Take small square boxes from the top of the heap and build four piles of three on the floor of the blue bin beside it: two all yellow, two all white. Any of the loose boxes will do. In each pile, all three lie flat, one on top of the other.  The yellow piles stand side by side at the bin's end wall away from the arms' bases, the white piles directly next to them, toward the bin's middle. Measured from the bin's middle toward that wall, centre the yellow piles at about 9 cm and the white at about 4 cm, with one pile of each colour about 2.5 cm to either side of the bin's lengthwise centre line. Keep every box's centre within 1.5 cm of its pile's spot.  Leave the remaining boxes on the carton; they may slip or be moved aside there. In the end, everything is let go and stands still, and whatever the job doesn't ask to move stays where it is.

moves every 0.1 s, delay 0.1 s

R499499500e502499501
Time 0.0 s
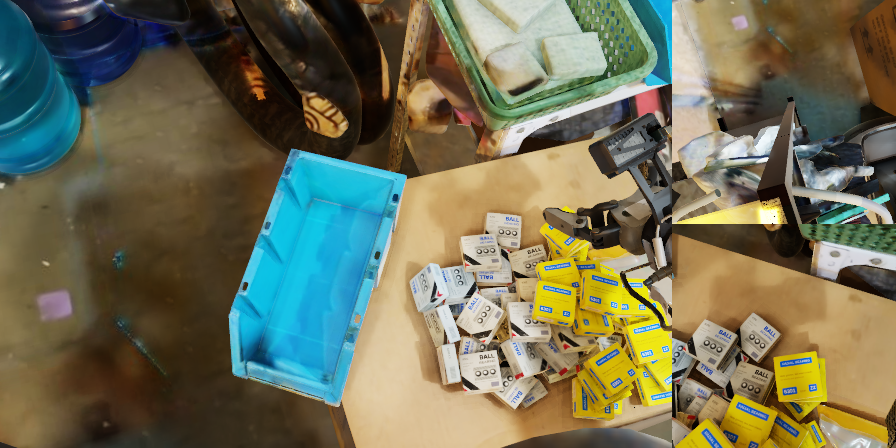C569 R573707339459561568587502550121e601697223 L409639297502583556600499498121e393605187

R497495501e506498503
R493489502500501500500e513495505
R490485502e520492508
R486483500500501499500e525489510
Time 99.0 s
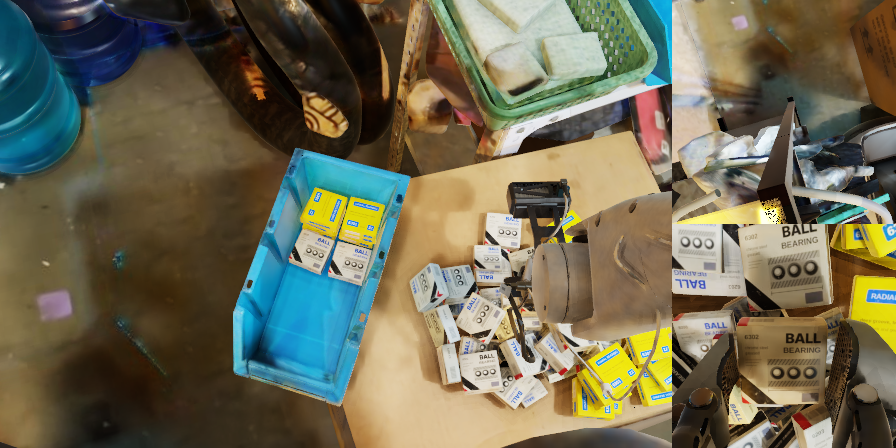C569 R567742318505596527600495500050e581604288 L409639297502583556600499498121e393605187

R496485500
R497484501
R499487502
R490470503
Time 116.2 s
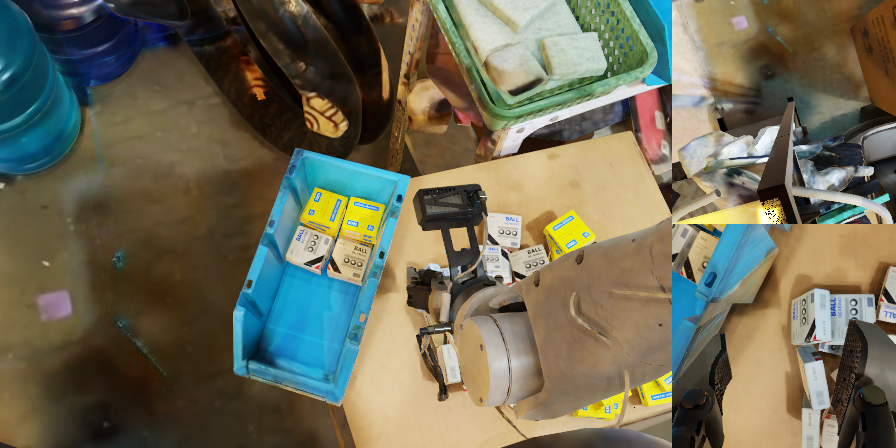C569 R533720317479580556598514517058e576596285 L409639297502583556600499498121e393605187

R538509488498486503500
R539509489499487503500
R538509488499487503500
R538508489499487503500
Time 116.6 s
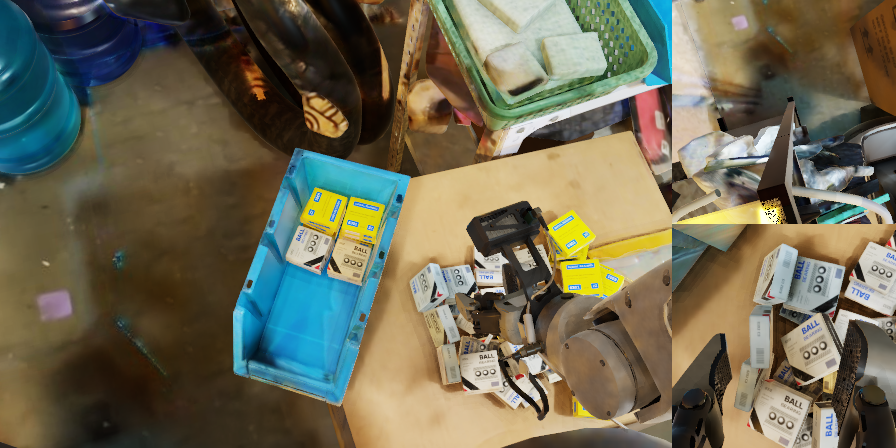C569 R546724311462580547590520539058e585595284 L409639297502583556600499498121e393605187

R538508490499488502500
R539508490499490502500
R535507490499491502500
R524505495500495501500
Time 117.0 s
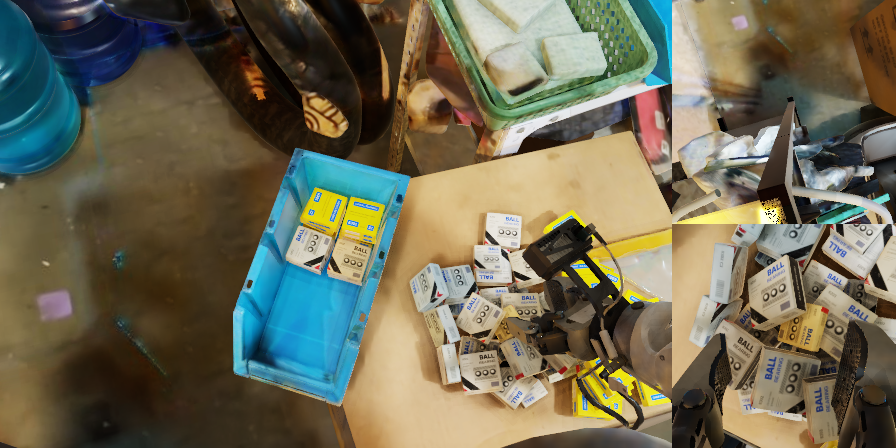C569 R559726306450578537580524555058e591597284 L409639297502583556600499498121e393605187

R519504496500497501500
R517503494499497501500
R518503495500498500500
R514502497
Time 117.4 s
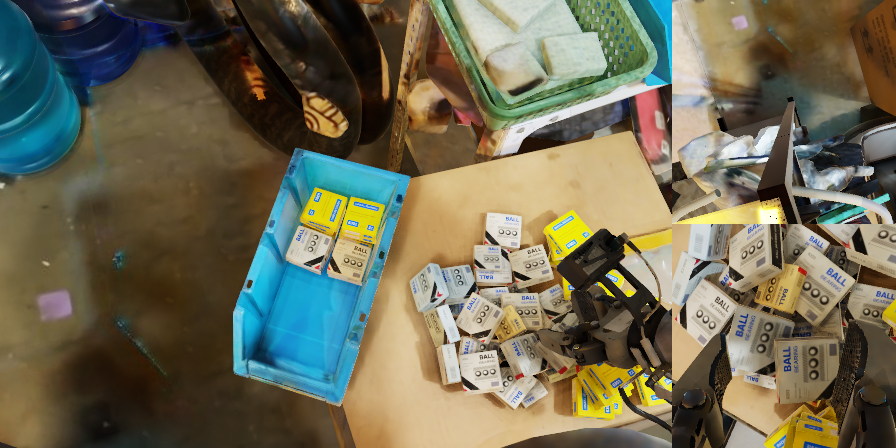C569 R567727303447578534576526560058e595599285 L409639297502583556600499498121e393605187

R512502497500499501500
R509501497
R508501498500499500500
R507501498
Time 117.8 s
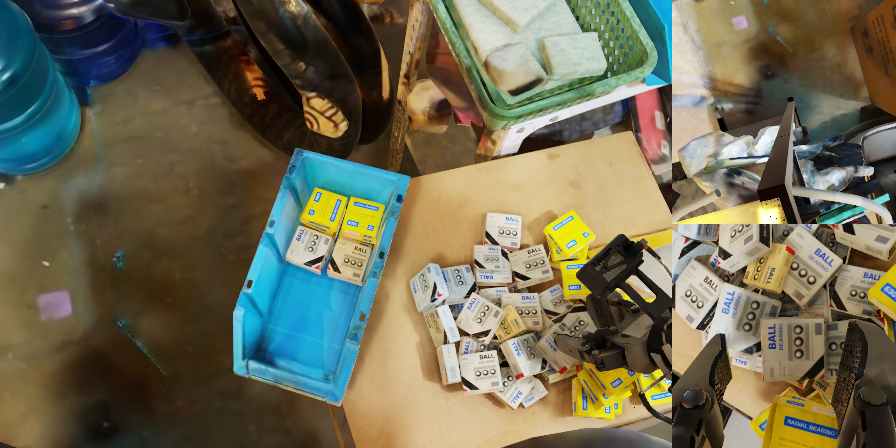C569 R571728302446577533574526562058e597600285 L409639297502583556600499498121e393605187

R507501499
R507501498499499501500
R505501499
R503501501
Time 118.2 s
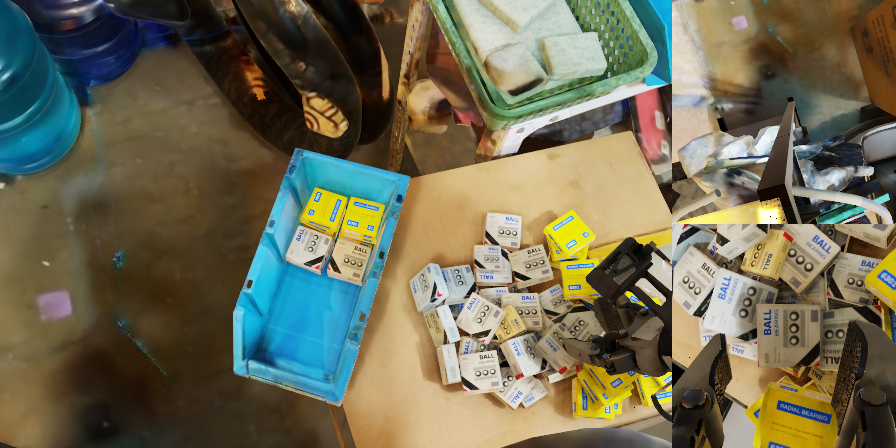C569 R574728301445577531573527563058e597601285 L409639297502583556600499498121e393605187

hold
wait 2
R496507501495498496500
R492514502489496493500
R488517503487493491500
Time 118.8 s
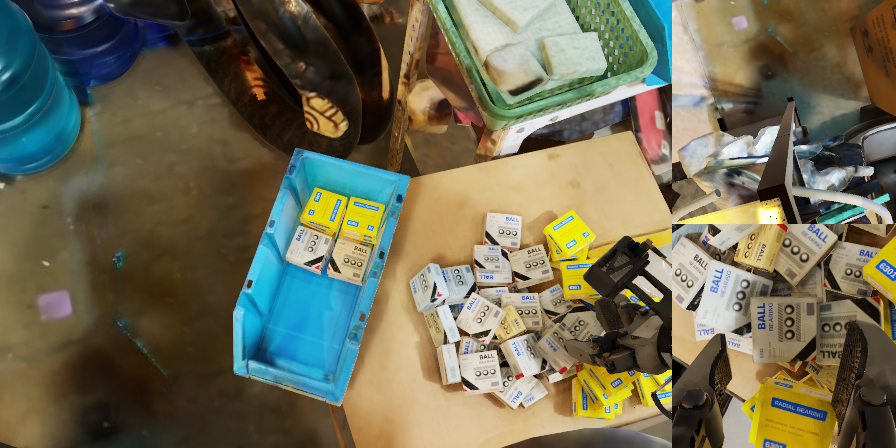C569 R574730301447581526573528562058e595601285 L409639297502583556600499498121e393605187

R489519502486492490500
R491515501492495494500
R493511501498498498500
R496510498
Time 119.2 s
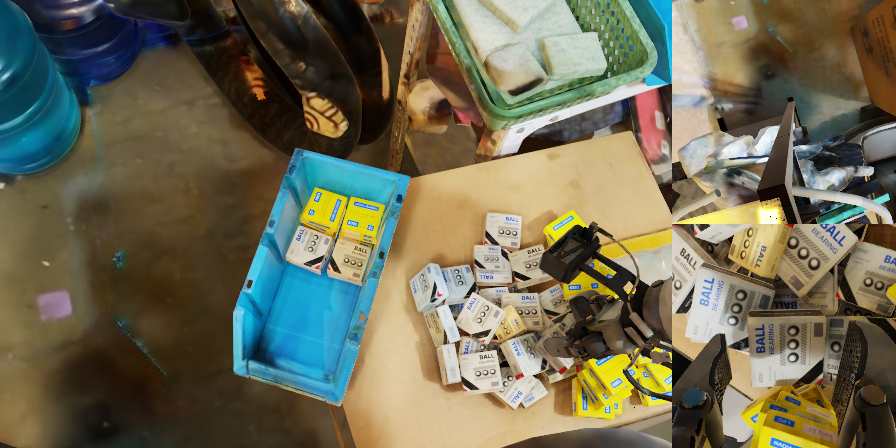C569 R570737302454588510572530563058e585603288 L409639297502583556600499498121e393605187

R497509499
R498507499
R498506499
R498503500501500500460
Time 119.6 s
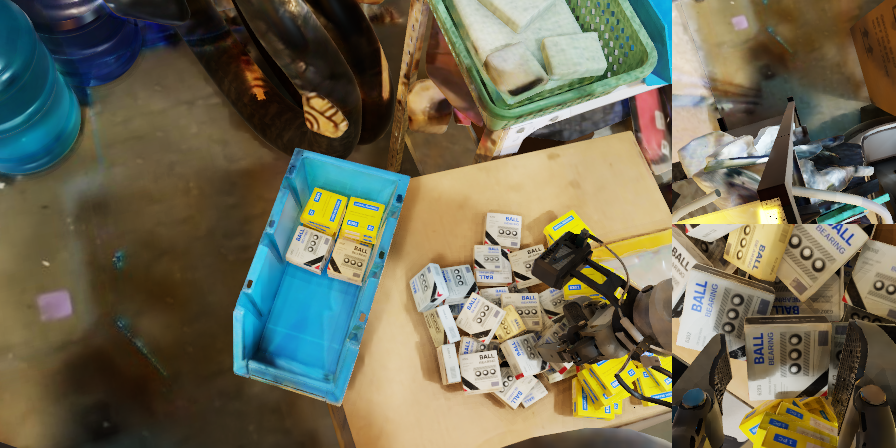C569 R569740301455589509572531563058e585606289 L409639297502583556600499498121e393605187

R499501500501500500460
R499500499500500501460
R499500499499500501460
R499500499499500500460
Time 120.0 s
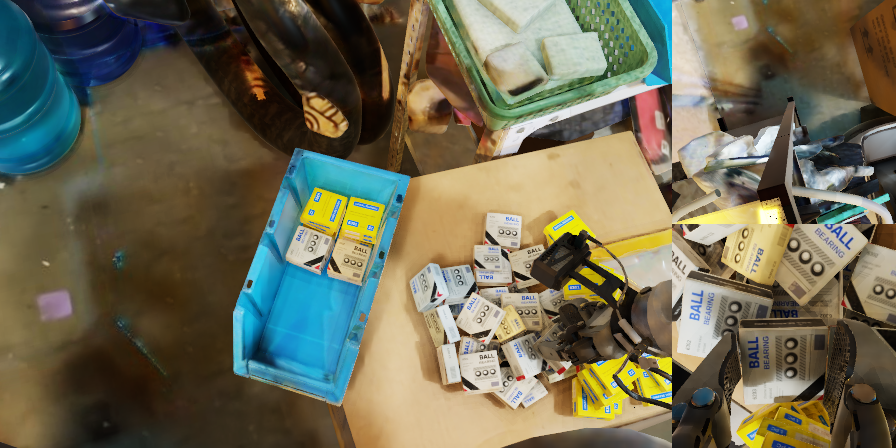C569 R569741301454588510571530563048e585606289 L409639297502583556600499498121e393605187

R501492500
R503484501
R502486502
R501492502
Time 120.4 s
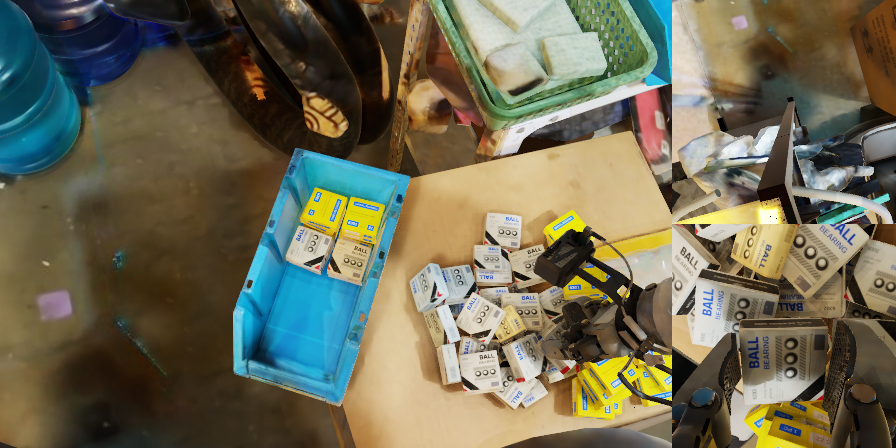C569 R569737301454588509572531563048e584603288 L409639297502583556600499498121e393605187

R491475505
R483454510
R486465511
R496487506
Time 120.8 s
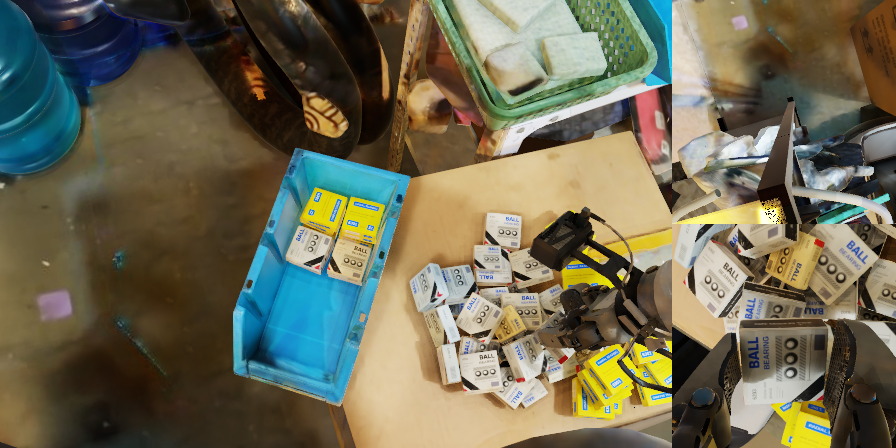C569 R565727303454589508572531563048e582594284 L409639297502583556600499498121e393605187

hold
hold
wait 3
R487488507501505498490
R474477513502510495490
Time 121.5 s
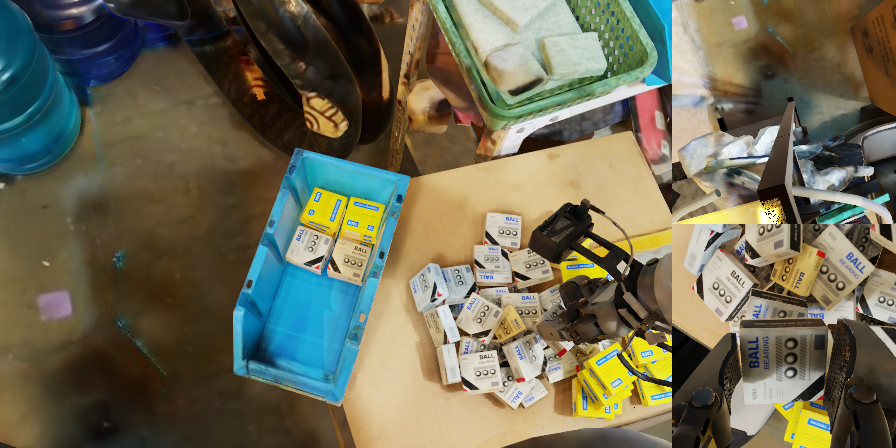C569 R565724304455589510573530561048e580591282 L409639297502583556600499498121e393605187

R466475514503509494490
R467480512502509494490
R470483511502509494490
R469485512502510494490
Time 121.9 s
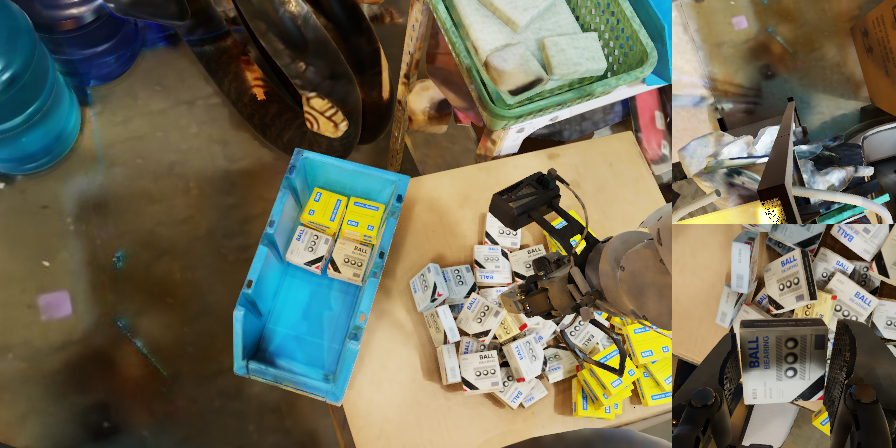C569 R553716310466592519585522548048e569582275 L409639297502583556600499498121e393605187

R467487513502512494490
R465489514503512493490
R464490514503512493490
R463493513502512493490
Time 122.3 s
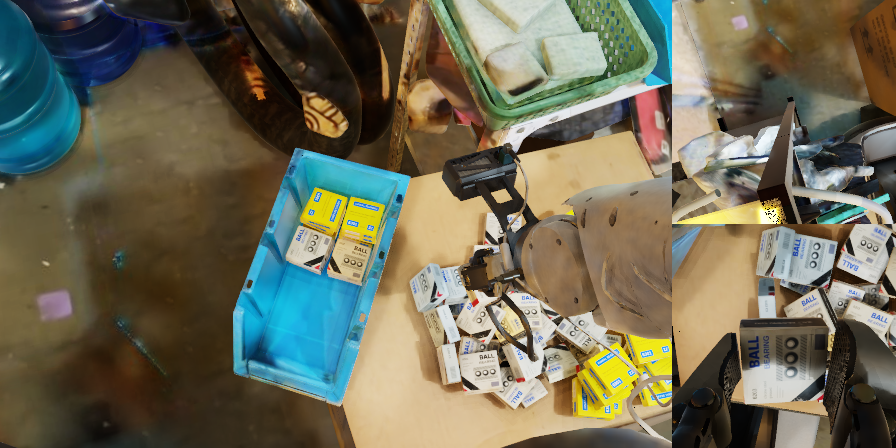C569 R542712315481594527595511530048e560579269 L409639297502583556600499498121e393605187

R464494514502512493490e488505499
R463497514503513493490e490510505
R461499513502514494490
R461502513502512494490
